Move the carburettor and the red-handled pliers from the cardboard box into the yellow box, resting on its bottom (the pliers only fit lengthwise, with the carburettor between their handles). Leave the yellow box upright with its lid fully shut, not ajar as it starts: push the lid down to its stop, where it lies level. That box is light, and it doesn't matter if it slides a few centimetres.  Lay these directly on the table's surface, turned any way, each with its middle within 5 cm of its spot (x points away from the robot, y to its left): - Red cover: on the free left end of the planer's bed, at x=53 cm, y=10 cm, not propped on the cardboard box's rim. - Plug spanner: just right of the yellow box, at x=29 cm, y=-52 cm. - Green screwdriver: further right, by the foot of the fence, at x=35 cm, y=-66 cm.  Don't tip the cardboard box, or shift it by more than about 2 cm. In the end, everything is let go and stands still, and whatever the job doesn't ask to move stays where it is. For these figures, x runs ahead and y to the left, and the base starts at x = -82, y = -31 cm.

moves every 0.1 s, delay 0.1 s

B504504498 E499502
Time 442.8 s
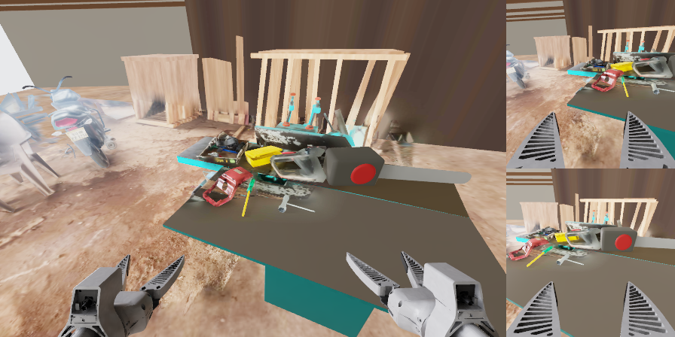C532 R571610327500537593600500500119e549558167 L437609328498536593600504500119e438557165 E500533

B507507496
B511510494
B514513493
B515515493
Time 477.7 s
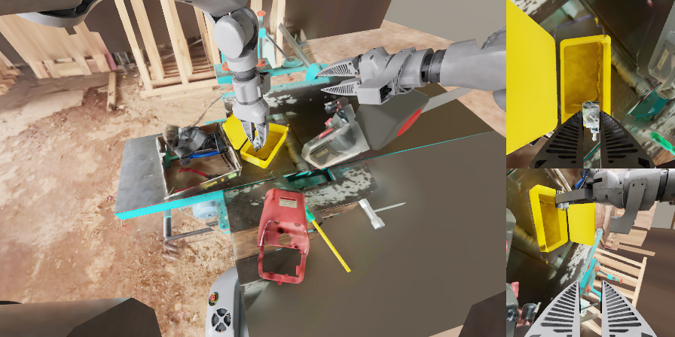C553 R546582387442548566454414522037e619573257 L500628369513599501588489454028e456499312 E500554

L501529511
L499533504
L498533501
L498526501
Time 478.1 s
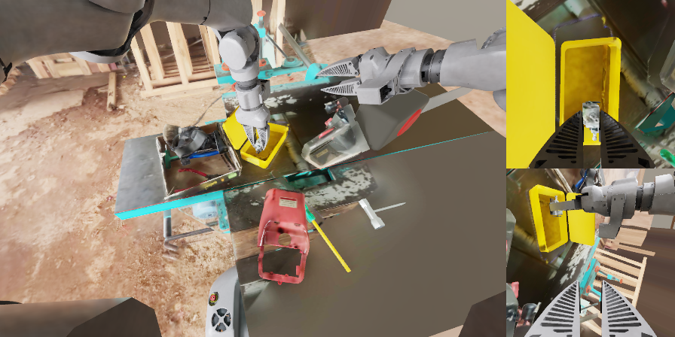C553 R546582387442548566454414522037e619573257 L501638373514599501589488456028e462509314 E500554

L499519503
L498510504501500501517
L498505504501500501517
L498502504501500501516
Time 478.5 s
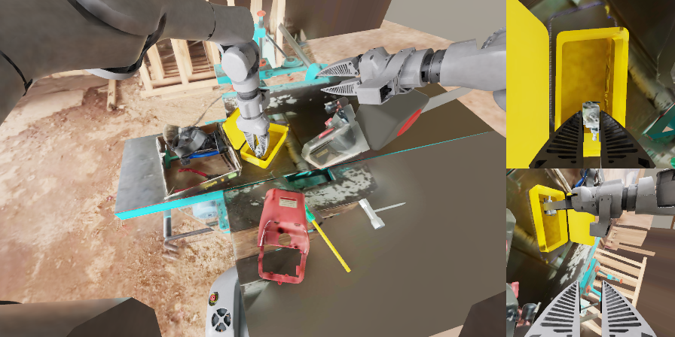C553 R546582387442548566454414522037e619573257 L502644373513599501589488456034e464513314 E500554

L497501503
L496501502e496500501
L496501502
L497502500
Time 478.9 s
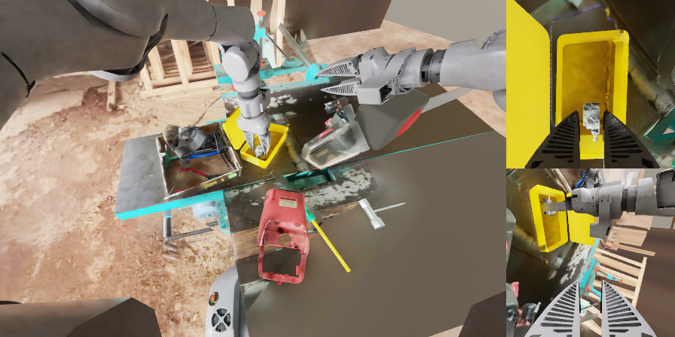C553 R546582387442548566454414522037e619573257 L502644373513599501589489456043e464514314 E500554

L498490501
L500478501
L501461501
L502450501
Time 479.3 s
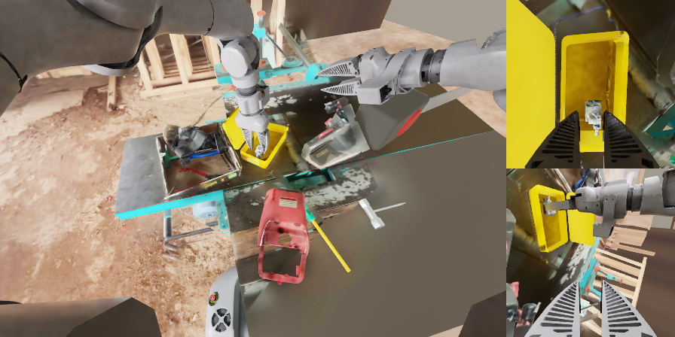C553 R546582387442548566454414522037e619573257 L501640373512599501589490456043e463511314 E500554

L501465502
L501485502
L502497499
L502498499
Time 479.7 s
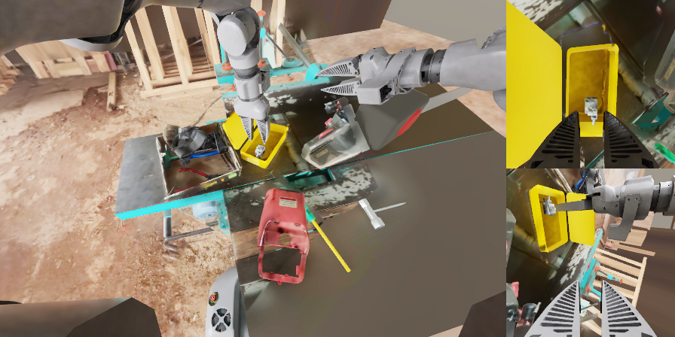C553 R546582387442548566454414522037e619573257 L500629374512599502589490456043e461504313 E500554

L503498499
L503498500
hold
hold
hold
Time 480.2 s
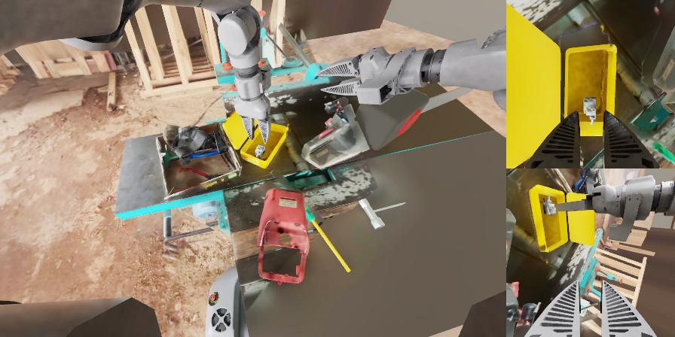C553 R546582387442548566454414522037e619573257 L501629374512599501589490456043e461504313 E500554

hold
hold
L494499493501505500487
L488498487502511499487
L485495484502516498493
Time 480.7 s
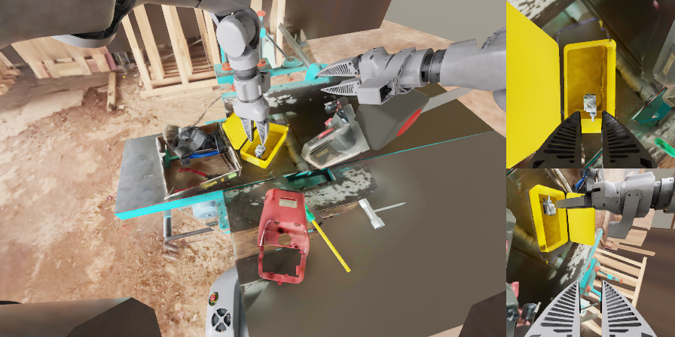C553 R546582387442548566454414522037e619573257 L499629371512599501587490451033e458502313 E500554

L482494482502518498500
L481494479502519497500
L482494478503519497500
L482494479503519497500
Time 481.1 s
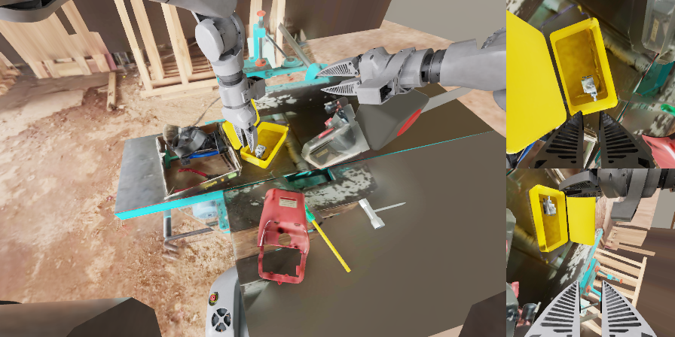C553 R546582387442548566454414522037e619573257 L491628363514599500571490430028e444495311 E500554

L482495480502519497500
L480496482502519497500
L479497483502519498500
L479498486502520497500
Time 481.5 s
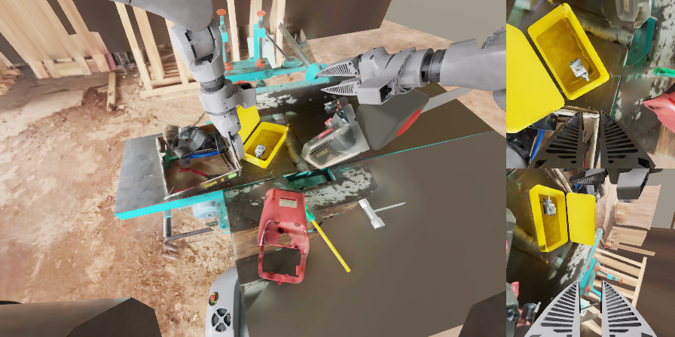C553 R546582387442548566454414522037e619573257 L483627355516599499549491413028e430490307 E500554

L479499488502520497500
L478499490502519497500
L478499492502520497500
L477501495502520497500
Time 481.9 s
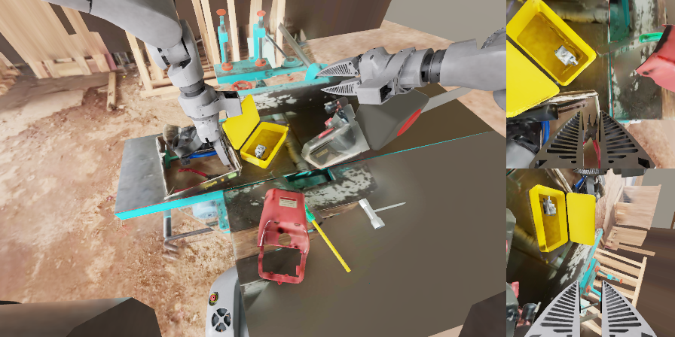C553 R546582387442548566454414522037e619573257 L473628350517598497523493403028e421488303 E500554

L476501497502520497500e475504489
L475502499502520497500e475507490
L473505498502519497500
L475505499501518498500
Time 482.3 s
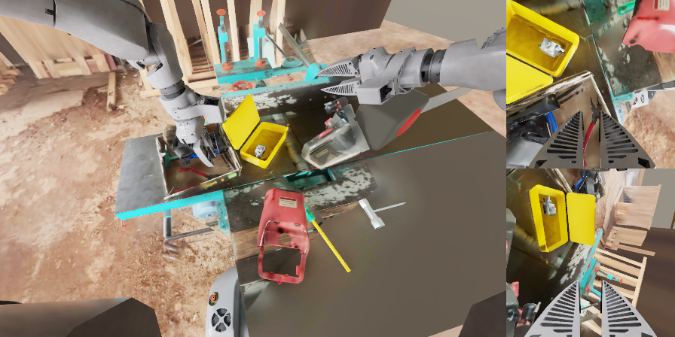C553 R546582387442548566454414522037e619573257 L461629349518598495495496400028e413489299 E500554

L480503501501515498500
L484502501501513498500
L491501499501508498500
L492501499501506499500
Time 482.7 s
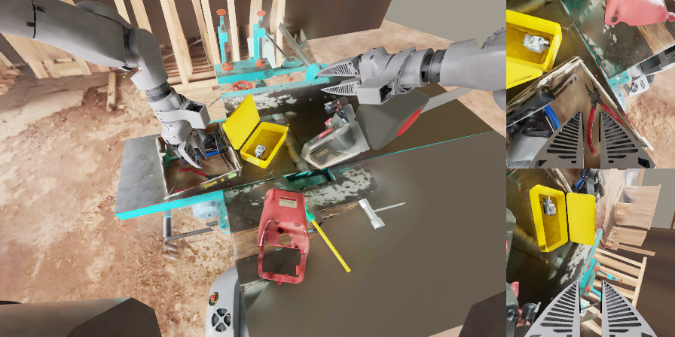C553 R546582387442548566454414522037e619573257 L454631350519598493476498403028e408491297 E500554

L490502499500506499500
L491501500500507499500
L492502499500506500500
L493502497500505500500
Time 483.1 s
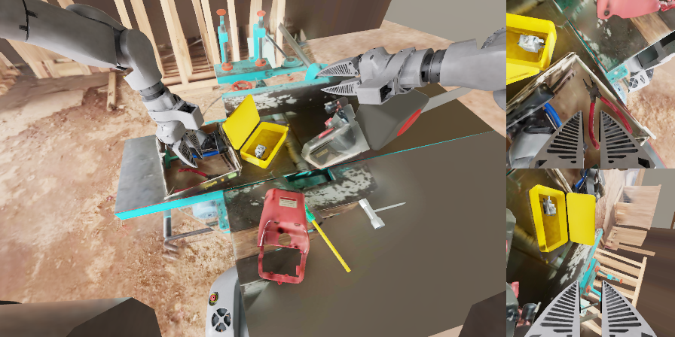C553 R546582387442548566454414522037e619573257 L450631351519598493468499405028e407492296 E500554

L494502497500504500500e494505497
L494502498500504499500e493506498
L494502498500504499500
L496501498500504500500
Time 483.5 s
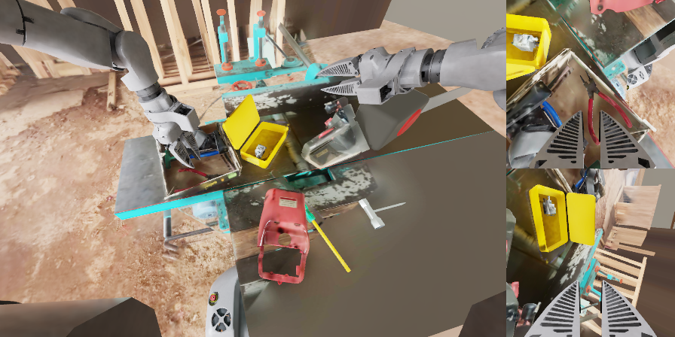C553 R546582387442548566454414522037e619573257 L448632351519598493464500407028e405493296 E500554

L498501497
L499501497
L499501497
L499501497
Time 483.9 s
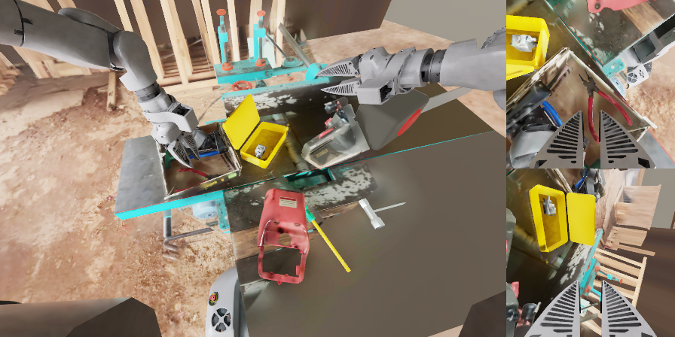C553 R546582387442548566454414522037e619573257 L447632351519598493462500408028e405494296 E500554

L499500498
hold
hold
hold
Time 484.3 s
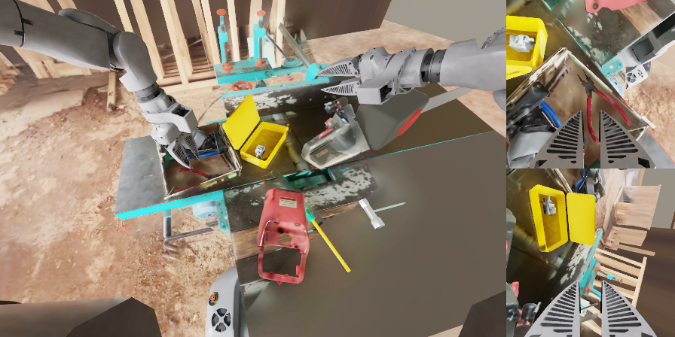C553 R546582387442548566454414522037e619573257 L447632350519598492461500408028e405494296 E500554

hold
L503514500500501500500
L507527501500503499500
L509533499499503499500
L508531498
L506524497
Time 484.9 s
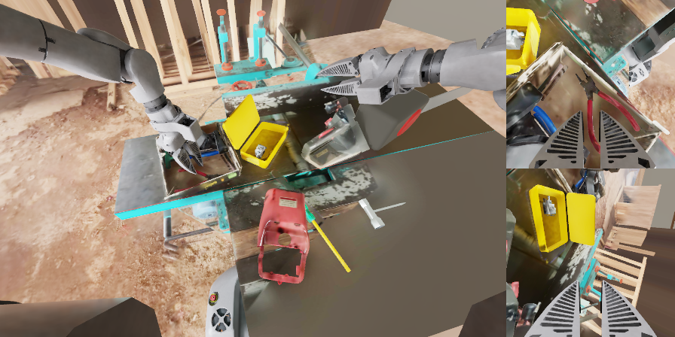C553 R546582387442548566454414522037e619573257 L449642350519598491459500409028e408499300 E500554

L505517498
L504508500501500500472
L503502501501500500472
L501500500500500500490
